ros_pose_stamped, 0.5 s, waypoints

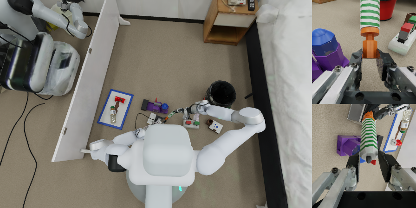R 394 -131 233, 10 67 -74, -5 75 66, 29. L 344 -57 150, 57 -75 -34, -80 -60 -3, 22. Camera 29 30 1491, 32 1 -95, 5 -100 0
right_pose: {position: {x: 0.3937, y: -0.1307, z: 0.2332}, orientation: {x: -0.007, y: 0.933, z: 0.356, w: 0.054}}
right_gripper: {position: 0.0289}
left_pose: {position: {x: 0.3444, y: -0.0569, z: 0.1503}, orientation: {x: 0.727, y: -0.374, z: 0.521, w: 0.247}}
left_gripper: {position: 0.0217}

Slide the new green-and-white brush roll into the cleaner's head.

right_pose: {position: {x: 0.3907, y: -0.1255, z: 0.2258}, orientation: {x: -0.007, y: 0.933, z: 0.355, w: 0.054}}
right_gripper: {position: 0.0000}
left_pose: {position: {x: 0.3439, y: -0.0574, z: 0.1509}, orientation: {x: 0.725, y: -0.373, z: 0.522, w: 0.250}}
left_gripper: {position: 0.0000}
